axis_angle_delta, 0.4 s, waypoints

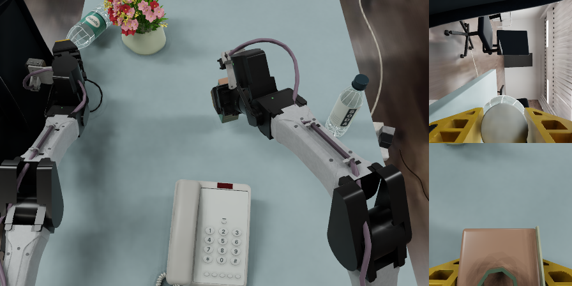R 565 -77 136, 69 22 -68, 31 -95 0, 43. L 759 346 63, 94 33 -8, 10 -5 99, 31. Camera 0 2 854, 52 -5 -86, -2 -100 4

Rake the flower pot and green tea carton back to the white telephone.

right position: -4.0 -2.5 0.1; rotation: -0.05 0.16 0.99 5.6; gripper: 3.7
left position: 0.4 -2.1 -0.1; rotation: 0.00 -0.05 -1.00 2.4; gripper: 0.0
